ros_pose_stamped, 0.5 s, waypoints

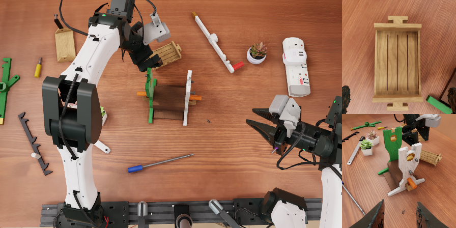R 214 -173 236, 50 76 -41, 84 -55 1, 29. L 477 74 88, 18 -47 -86, -92 -39 2, 88. Camera 27 19 880, 30 0 -95, -3 -100 -1
right_pose: {position: {x: 0.2135, y: -0.1733, z: 0.2359}, orientation: {x: -0.736, y: -0.401, z: -0.481, w: 0.254}}
right_gripper: {position: 0.0289}
left_pose: {position: {x: 0.4769, y: 0.0744, z: 0.0883}, orientation: {x: 0.807, y: -0.530, z: 0.211, w: 0.153}}
left_gripper: {position: 0.0875}

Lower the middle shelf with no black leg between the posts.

right_pose: {position: {x: 0.2137, y: -0.1726, z: 0.2373}, orientation: {x: -0.731, y: -0.402, z: -0.486, w: 0.258}}
left_pose: {position: {x: 0.4784, y: 0.0590, z: 0.0465}, orientation: {x: 0.817, y: -0.523, z: 0.192, w: 0.145}}
left_gripper: {position: 0.0883}
